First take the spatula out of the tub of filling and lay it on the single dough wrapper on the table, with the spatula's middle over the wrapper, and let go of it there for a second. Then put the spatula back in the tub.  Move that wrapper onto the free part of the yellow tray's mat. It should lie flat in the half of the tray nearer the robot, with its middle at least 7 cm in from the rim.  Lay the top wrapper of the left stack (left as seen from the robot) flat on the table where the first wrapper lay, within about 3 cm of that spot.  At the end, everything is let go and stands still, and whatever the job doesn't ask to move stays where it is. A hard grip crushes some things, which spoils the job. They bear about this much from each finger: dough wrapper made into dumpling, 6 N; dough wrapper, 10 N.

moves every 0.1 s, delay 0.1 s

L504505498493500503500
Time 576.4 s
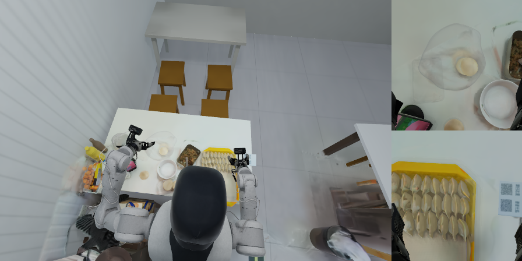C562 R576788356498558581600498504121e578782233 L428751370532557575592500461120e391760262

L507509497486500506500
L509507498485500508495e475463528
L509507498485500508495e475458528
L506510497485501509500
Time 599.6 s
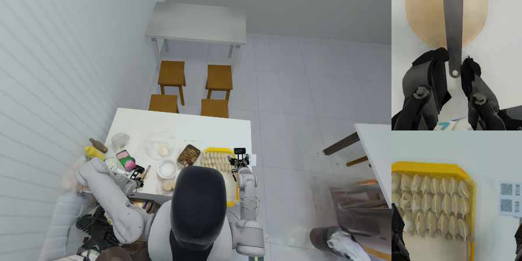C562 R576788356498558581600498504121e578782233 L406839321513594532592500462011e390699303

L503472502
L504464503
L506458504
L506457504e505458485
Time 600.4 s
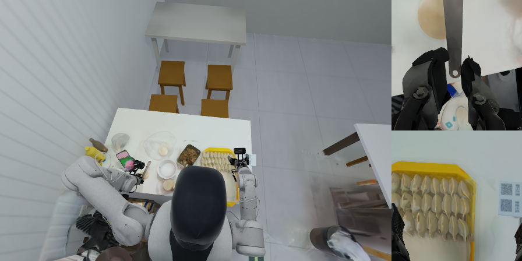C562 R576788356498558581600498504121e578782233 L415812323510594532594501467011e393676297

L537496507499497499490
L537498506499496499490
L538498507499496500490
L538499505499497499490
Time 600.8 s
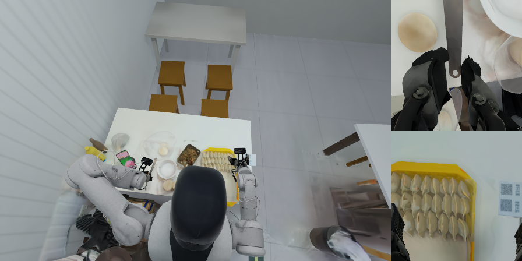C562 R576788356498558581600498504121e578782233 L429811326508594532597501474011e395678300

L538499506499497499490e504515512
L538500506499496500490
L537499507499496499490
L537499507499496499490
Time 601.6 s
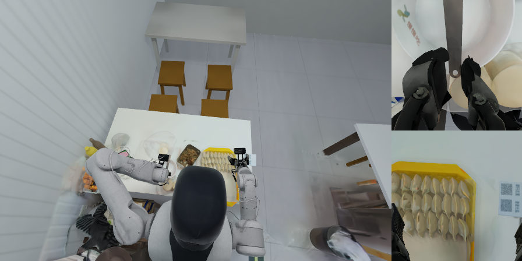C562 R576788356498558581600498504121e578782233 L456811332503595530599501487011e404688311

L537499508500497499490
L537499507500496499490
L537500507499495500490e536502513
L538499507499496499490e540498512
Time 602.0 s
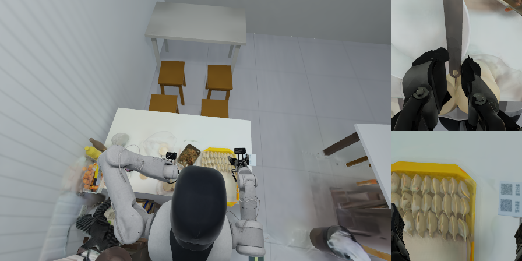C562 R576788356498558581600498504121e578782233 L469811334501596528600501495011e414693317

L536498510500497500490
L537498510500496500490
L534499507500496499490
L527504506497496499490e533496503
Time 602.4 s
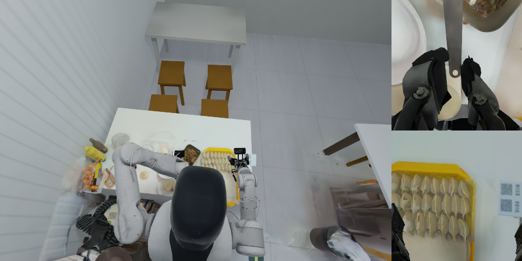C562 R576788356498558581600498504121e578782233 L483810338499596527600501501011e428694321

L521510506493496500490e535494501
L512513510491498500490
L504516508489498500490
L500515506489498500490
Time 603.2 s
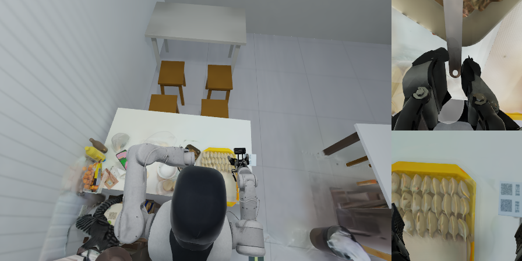C562 R576788356498558581600498504121e578782233 L491820340500600504600500507011e442696323

L501505501
L501505502
L501506502
L500506501e508501499
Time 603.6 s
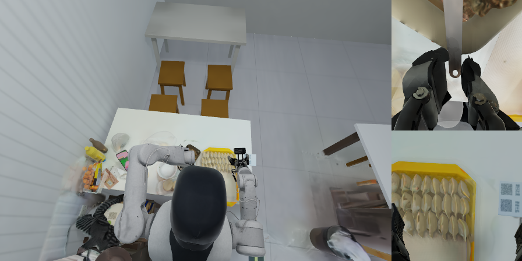C562 R576788356498558581600498504121e578782233 L491822341500600501600500508011e443698323

L500504500e507498499
hold
L501499501500500500520
L501499501500500500520
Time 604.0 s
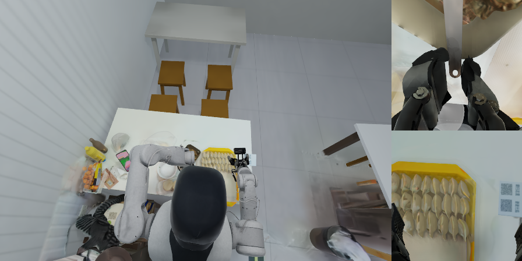C562 R576788356498558581600498504121e578782233 L490823341500600501600500507013e445698323

L501499501500500500515
hold
hold
hold
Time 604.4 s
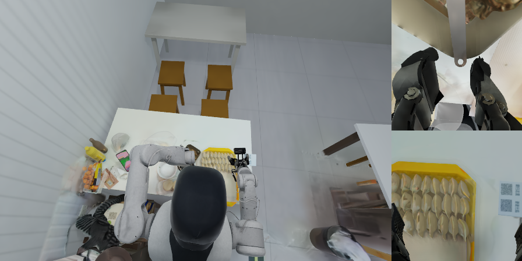C562 R576788356498558581600498504121e578782233 L491823341500600501600500507030e445697323

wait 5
L499489500502502500500
L499477500504505500500
L486476500505506500509
L473480499506505499509
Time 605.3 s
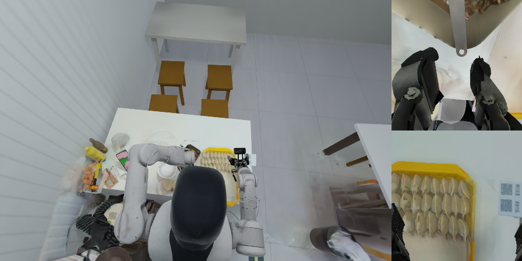C562 R576788356498558581600498504121e578782233 L490818341500600505600500503031e443693322

L470486498505504500506
L470493497504503500508
L467498497504503500507
L462500496503502500500
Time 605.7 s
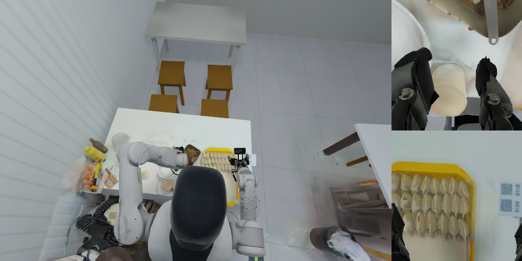C562 R576788356498558581600498504121e578782233 L478813341501599512600500497043e434686320

L477500497e477500497
L476500497502501500506e475501497
L471501496503502499506
L463501495503501500500
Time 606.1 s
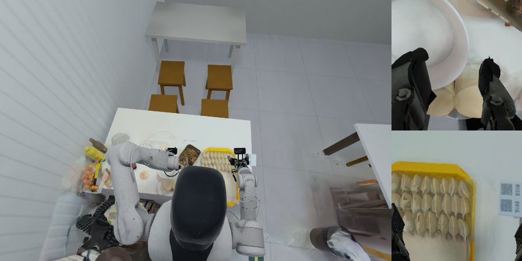C562 R576788356498558581600498504121e578782233 L466813340501599516600500494048e425684318

L478500497
L478500497502501500507
L471500498504503499507
L462501496504502500505e467499487
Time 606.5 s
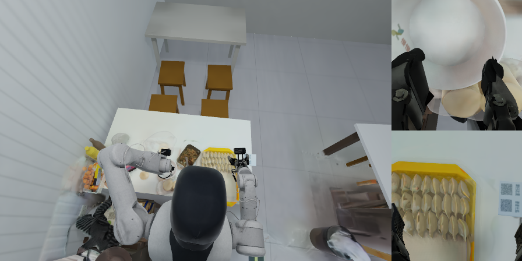C562 R576788356498558581600498504121e578782233 L455813338502598521600500491055e417682315

L477500496e477501491
L478501496502500499506
L471500498504502499506
L461501496503501500500
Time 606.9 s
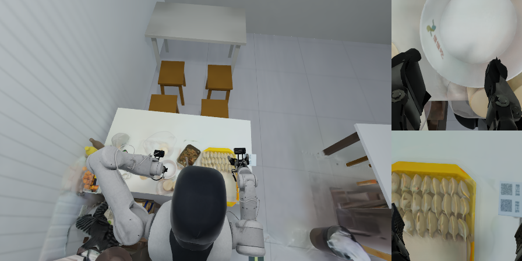C562 R576788356498558581600498504121e578782233 L444813337503597525599500488061e408681311

L477500497
L477500497502500500511e482499488
L471500498504502499511e477499484
L463502496504501499507
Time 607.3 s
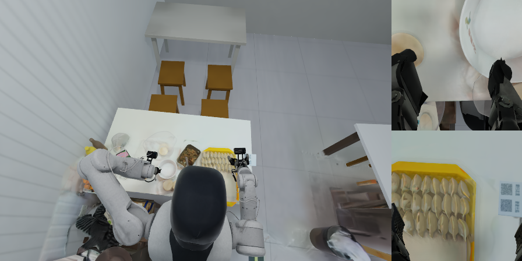C562 R576788356498558581600498504121e578782233 L432813336504596529599501486070e401680306

L478501497
L479507497501500500500
L475514498502502499500
L467519496503501500500
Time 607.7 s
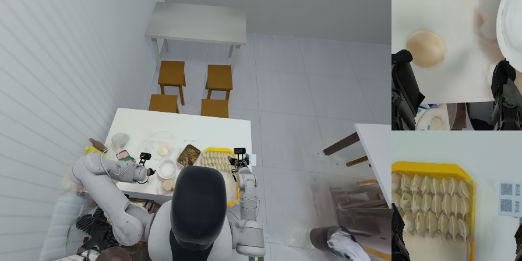C562 R576788356498558581600498504121e578782233 L422815335505594533599500484074e396681302

L479512496e489510495
L488515496e491514499
L492519499
L491520498
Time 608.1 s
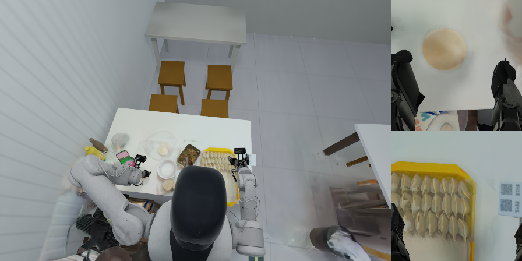C562 R576788356498558581600498504121e578782233 L414821334505593535599501483074e392685301

L493517499
L495513499
L497509499
L498508499
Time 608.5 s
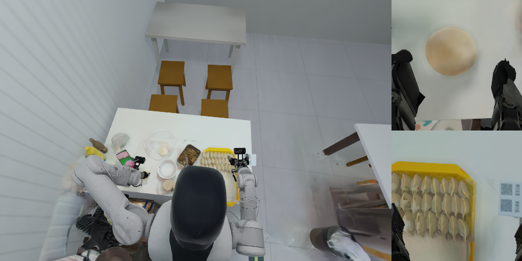C562 R576788356498558581600498504121e578782233 L411828334505594535599501483074e391691303

L499507500
L499507499
L499506499
L498506499
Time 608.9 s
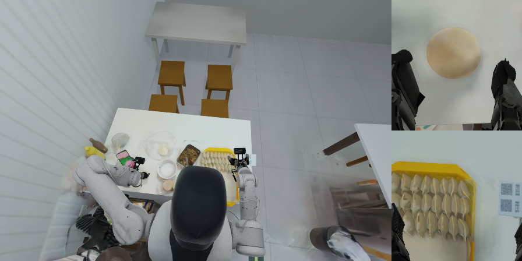C562 R576788356498558581600498504121e578782233 L410830334505594535599501483074e391693303

L498506500
L499505500
L501502499
L501501499
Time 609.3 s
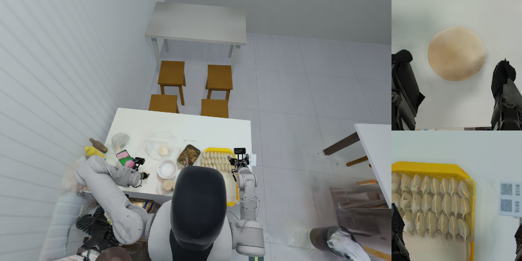C562 R576788356498558581600498504121e578782233 L409832334505594535599501483074e391695304

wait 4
L501506501499501499500
L501511502
L500512501500501500500
L501507500
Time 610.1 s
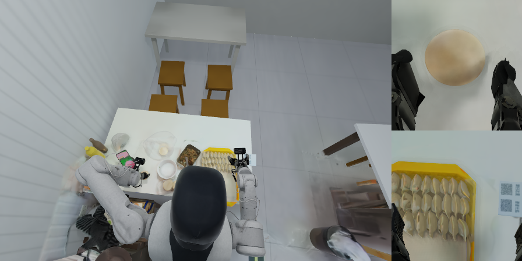C562 R576788356498558581600498504121e578782233 L410835334506594535598500482074e392697304

L500505500
L500505501500501500500
L500506501
L501505501
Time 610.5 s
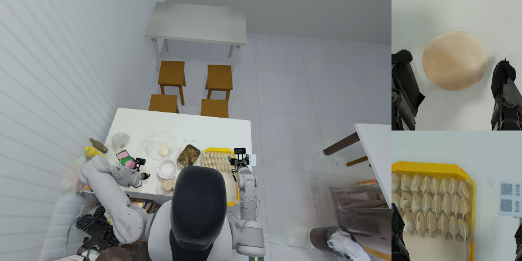C562 R576788356498558581600498504121e578782233 L410837334507594534598500482074e392699305

L501504501
L500504500
L500504500
L500504500
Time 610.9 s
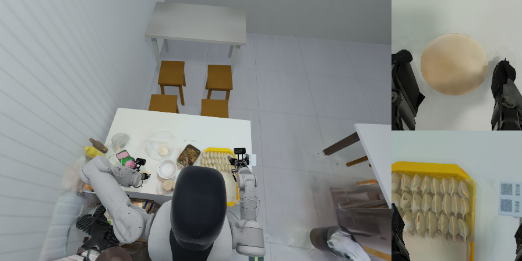C562 R576788356498558581600498504121e578782233 L410839334507594534598500481074e393701306

L501503500
hold
hold
hold
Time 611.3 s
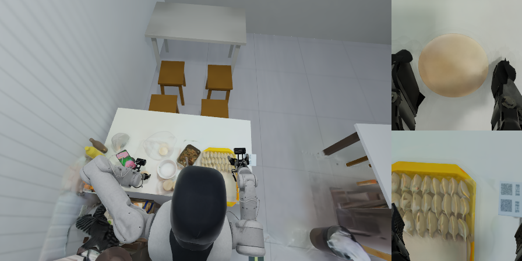C562 R576788356498558581600498504121e578782233 L410840334507594534598500481074e393702306

hold
L500500500500501500487
L500500500500501500487
L500500500500500500492
L502500499
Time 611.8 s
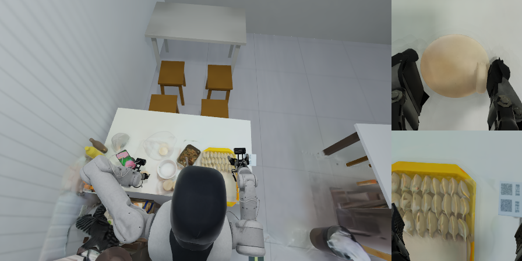C562 R576788356498558581600498504121e578782233 L409839335507594535598500481064e393702306

hold
hold
L501499499
hold
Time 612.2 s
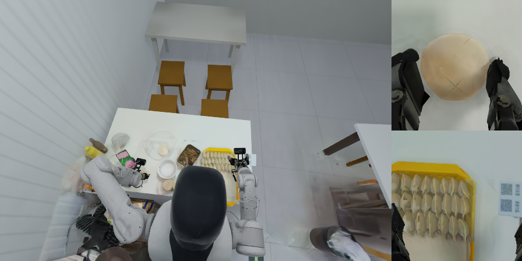C562 R576788356498558581600498504121e578782233 L410839335507594535598500481063e393702306

hold
hold
hold
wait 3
L499499500500500500494
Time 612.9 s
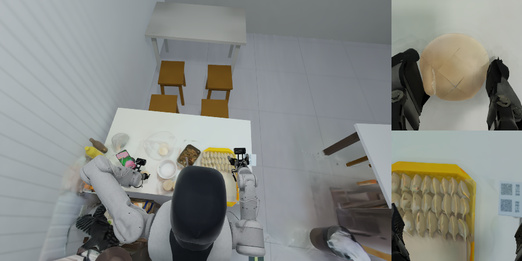C562 R576788356498558581600498504121e578782233 L410839334507594535598500481062e393702306

L499499500500500500494
L500500500500500500491
L501500500500500500493
L501500500500500500491
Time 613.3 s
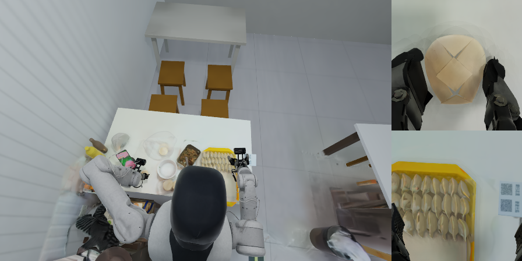C562 R576788356498558581600498504121e578782233 L410839334507594535598500481054e393701306

L501499500500500500494
L500499500500500500491
L500499500500500500494
L500500500500500500491
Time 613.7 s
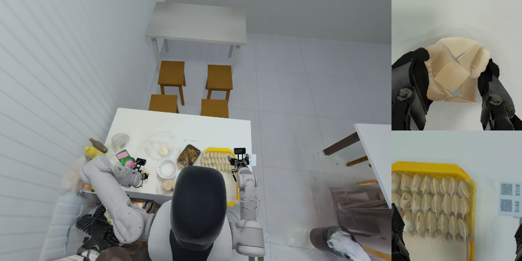C562 R576788356498558581600498504121e578782233 L410839334507594535598500481044e393701306

L500500500500500500494
hold
hold
hold
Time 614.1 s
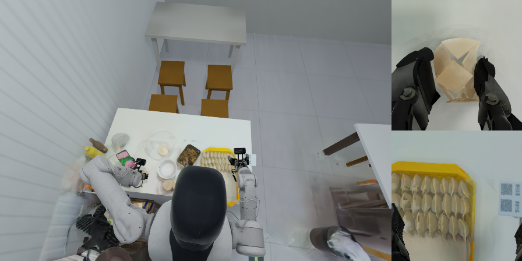C562 R576788356498558581600498504121e578782233 L410839334507594535598500481038e393701306

hold
hold
hold
hold
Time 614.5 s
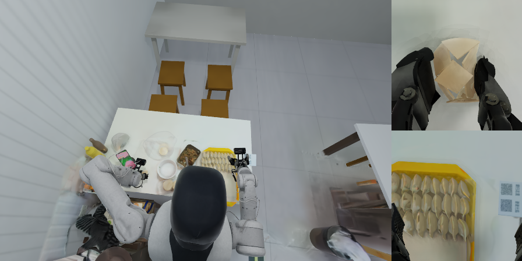C562 R576788356498558581600498504121e578782233 L410839334507594535598500481038e393701306

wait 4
L500499500
L500490500
L500482500
L500476501
L500473501
L500483502
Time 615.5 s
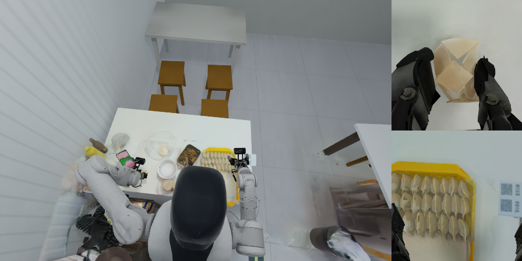C562 R576788356498558581600498504121e578782233 L410832334507594534598500481038e392695304

L500494502
hold
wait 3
L500488500499500500500
L500476500498500501500
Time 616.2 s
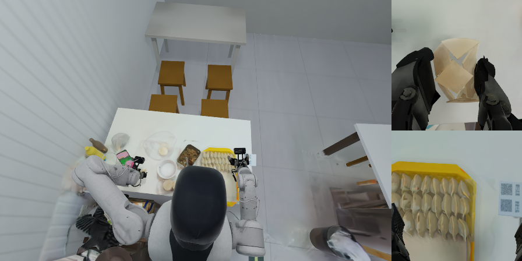C562 R576788356498558581600498504121e578782233 L410828334507594534598500481038e391690302

L507463502498501501500
L513456501498502501500
L524469500500507500500e505475490
L532486498502511499500e505491499
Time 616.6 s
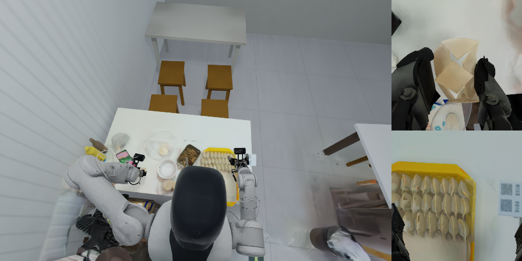C562 R576788356498558581600498504121e578782233 L413815334506595530598500478038e393679299

L535495494501511499500
L536497494501511500500
L538499493501512499500
L538501492500512499500
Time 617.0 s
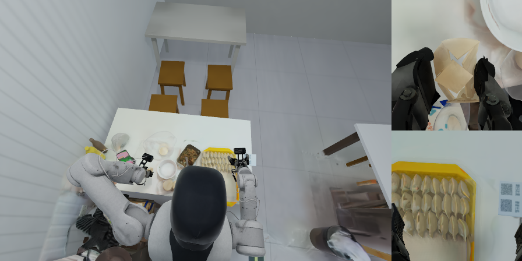C562 R576788356498558581600498504121e578782233 L427812332512594531593501463038e397677300

L524501495500507500500
L525501496500507499500e504506506
L532501494500509499500e506507508
L538500493500511499500
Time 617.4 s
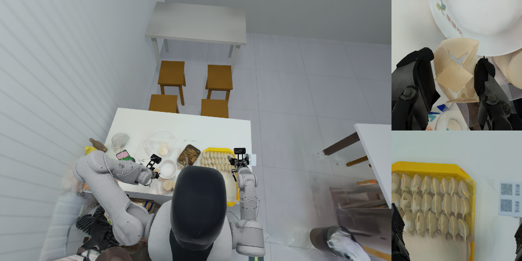C562 R576788356498558581600498504121e578782233 L439812331516594530588500452038e400679304

L525500495500508499500
L524501495501507499500
L531501493501509500500
L539501492500512499500
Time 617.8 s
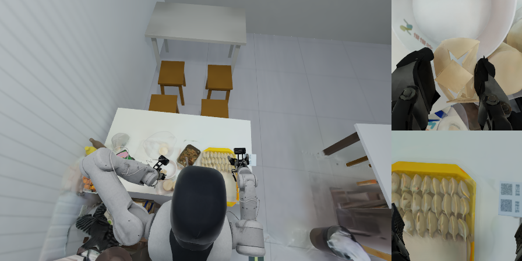C562 R576788356498558581600498504121e578782233 L450812329520594529581501442038e405680308

L525501495500508499500e508507507
L524501495500507499500e507508507
L531501494500508499500
L538500494501511499500
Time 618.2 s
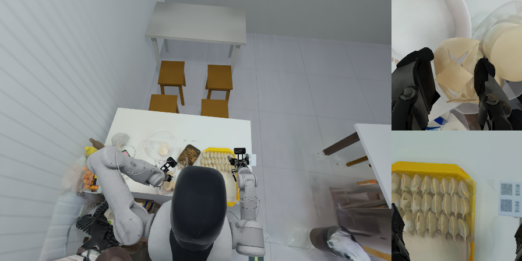C562 R576788356498558581600498504121e578782233 L464812327525593526572500431038e411683313

L524500496500507500500
L525501495500507500500
L532501495501510499500e515509508
L538501493500512499500e517510509
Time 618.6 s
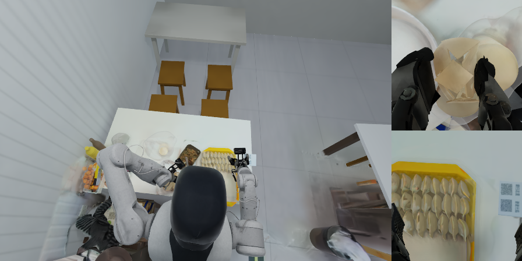C562 R576788356498558581600498504121e578782233 L474812326528593524564500423038e417684316

L524501496500506499500
L525501495500507499500
L531503494500509499500
L539503493501511498500
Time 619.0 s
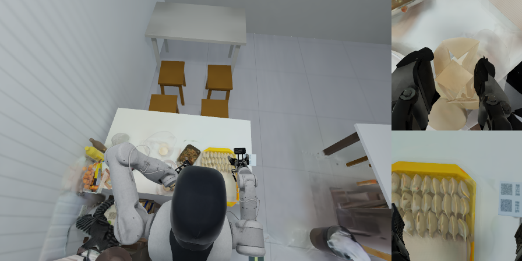C562 R576788356498558581600498504121e578782233 L487813324532593520553500415038e425687319

L524503495500507499500
L524505494500503500500
L531507494
L538508491499502499500e519522506
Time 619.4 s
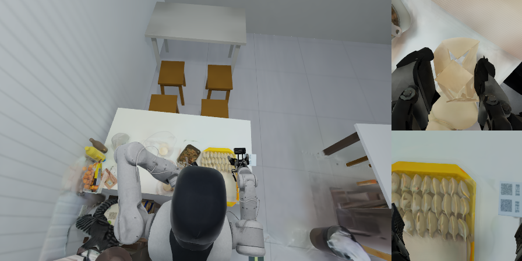C562 R576788356498558581600498504121e578782233 L497814323533593519548501412038e432690321

L524505494e509517504
L524507494
L530510493
L536512491
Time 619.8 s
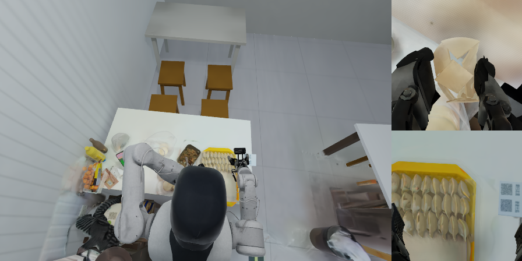C562 R576788356498558581600498504121e578782233 L510818320534593518547500412038e440697323

L523508494
L524507494
L530510494
L537512490e522526497
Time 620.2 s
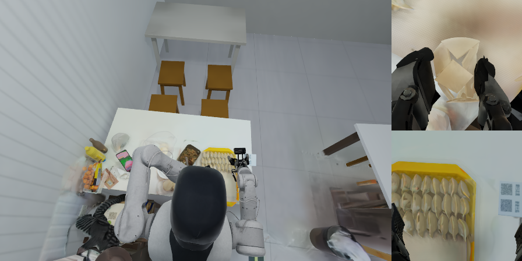C562 R576788356498558581600498504121e578782233 L519821319533593518547500412038e447703323

L523508494e512519498
L523509493
L528513494
L525511493
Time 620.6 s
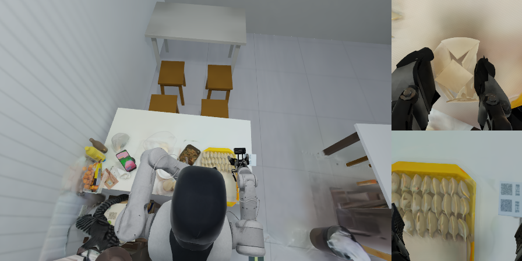C562 R576788356498558581600498504121e578782233 L529825317534593518546500411038e455710322

L519511496
L518513497
L512509496e505517497
L509509497e501517497
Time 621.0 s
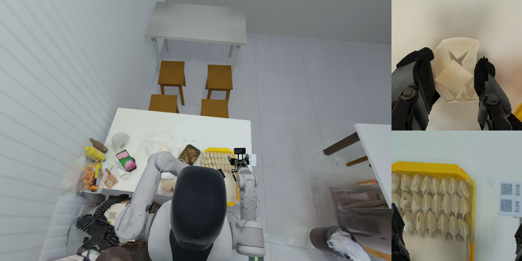C562 R576788356498558581600498504121e578782233 L537829316534592518546500411038e462716320

L510510498
L511510497
L508507497
L506506498
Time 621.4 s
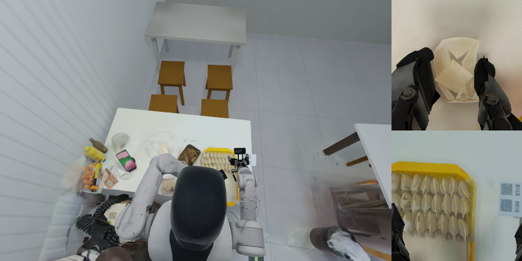C562 R576788356498558581600498504121e578782233 L541833316534592518547500411038e463721319

L505506498
L505505498e498513498
L504505499e497514498
L505505498
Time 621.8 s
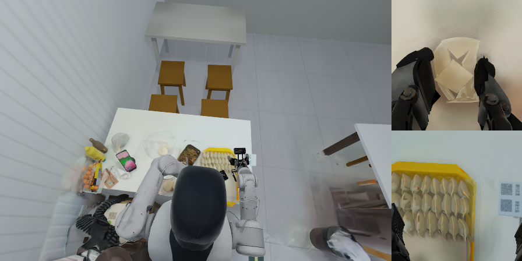C562 R576788356498558581600498504121e578782233 L542835316534592518546500411038e464724318

L505504499
L504502498500500500508
L501501498500500500508
L501500498500500500515e495506500
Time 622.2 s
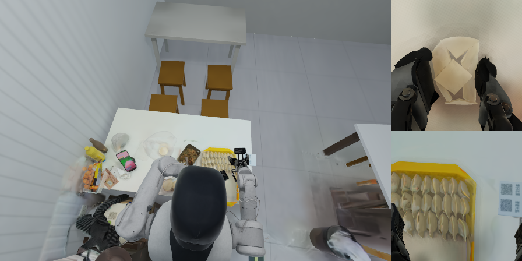C562 R576788356498558581600498504121e578782233 L543836316534592518547500412045e464726317

L501500499500500500511e494507500
L501500498499500499516
L500499500500500500510
L499499501500500500515
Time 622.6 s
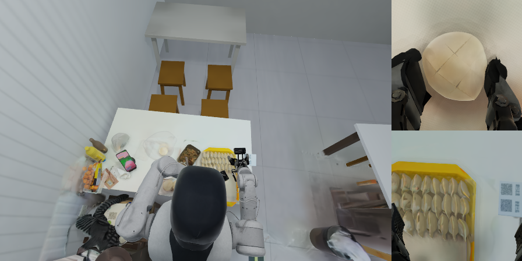C562 R576788356498558581600498504121e578782233 L544836315534592517547500411064e463727317

L500499500500500500511
L501500500500500500506
hold
hold
